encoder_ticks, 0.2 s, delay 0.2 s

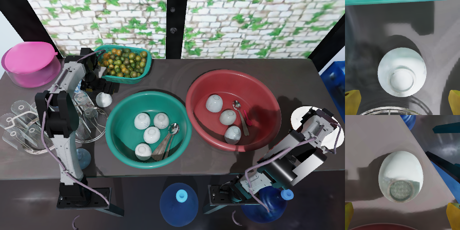R joints -52 88 65 -66 6 74, 151 -530 102, -6 -7 -100, -80 60 0, 93. L joints -1 129 115 -65 2 10, 484 294 87, 20 -4 -98, -19 -98 0, 90. Camera -130 -28 891, 50 -3 -86, -3 -100 2
1451,3053,2791,1296,2111,2895,93,2035,3511,3352,1313,2076,2156,90

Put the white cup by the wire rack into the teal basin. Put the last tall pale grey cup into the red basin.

1441,3068,2724,1378,2116,2884,94,2055,3507,3262,1396,2104,2259,89
